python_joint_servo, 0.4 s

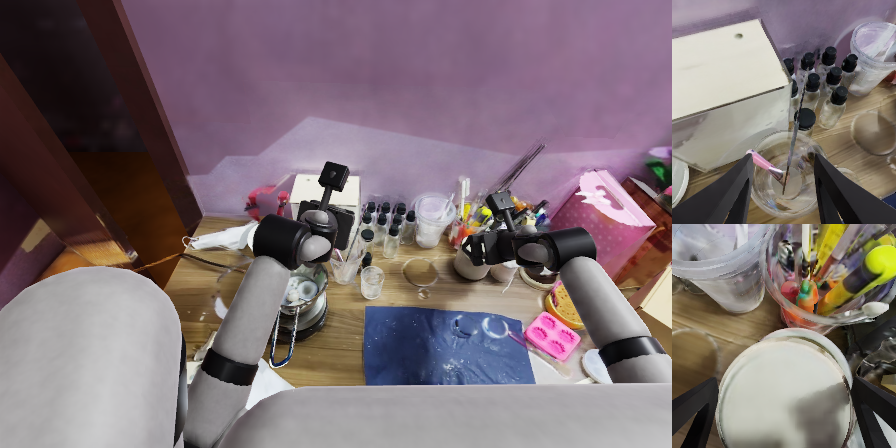R joints 6 30 3 -110 14 51 -18, 564 -278 104, 66 17 -73, 25 -97 0, 83. L joints 10 16 -19 -135 6 62 -3, 536 52 217, 74 -34 -58, -42 -91 0, 39. Torso joints 699. Base. Camera 63 59 686, 70 0 -71, -1 -100 -1
right.servo_j([0.107, 0.520, 0.052, -1.914, 0.252, 0.882, -0.306])
right.gripper.move(0.083)
left.servo_j([0.180, 0.285, -0.326, -2.357, 0.105, 1.083, -0.052])
left.gripper.move(0.039)
torso.move(0.699)
base.move(0.000, 0.000, 0.000)

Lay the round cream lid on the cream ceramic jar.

right.servo_j([0.106, 0.522, 0.052, -1.877, 0.239, 0.847, -0.313])
right.gripper.move(0.043)
left.servo_j([0.180, 0.285, -0.326, -2.357, 0.105, 1.082, -0.050])
left.gripper.move(0.040)
base.move(0.000, 0.000, -0.001)
